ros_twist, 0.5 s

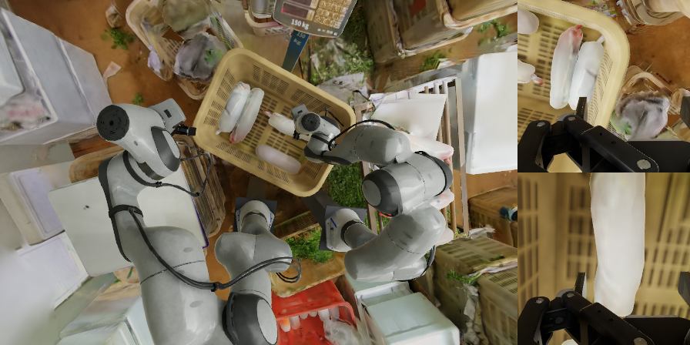R 442 30 -118, -2 -5 -100, -96 27 1, 87. L 382 519 287, 0 -1 -100, 11 99 -1, 87. Camera 391 242 1051, -18 -2 -98, 9 -100 0

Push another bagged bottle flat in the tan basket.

right_twist: {linear: {x: -0.008, y: -0.021, z: -0.226}, angular: {x: -0.22, y: 0.05, z: -0.01}}
right_gripper: {position: 0.088}
left_twist: {linear: {x: 0.000, y: 0.000, z: 0.000}, angular: {x: 0.00, y: 0.00, z: 0.00}}
left_gripper: {position: 0.088}
